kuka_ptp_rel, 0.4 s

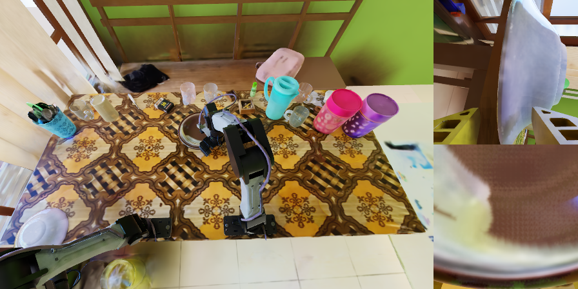R joints 18 113 73 -45 -2 -22, 348 -77 25, 7 7 -100, 64 -76 -1, 94. L joints 129 126 50 -5 75 -10, -69 539 5, 73 63 -26, 18 20 96, 41. Camera -63 -72 782, 48 -1 -87, -3 -100 0

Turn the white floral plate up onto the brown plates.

R: PTP_REL {A1 -1.45, A2 -4.14, A3 -4.40, A4 0.24, A5 -0.19, A6 -1.48}
R: GRIP(94.4)
L: PTP_REL {A1 -1.21, A2 -7.55, A3 -0.93, A4 -1.90, A5 -0.54, A6 -5.12}
L: GRIP(11.1)
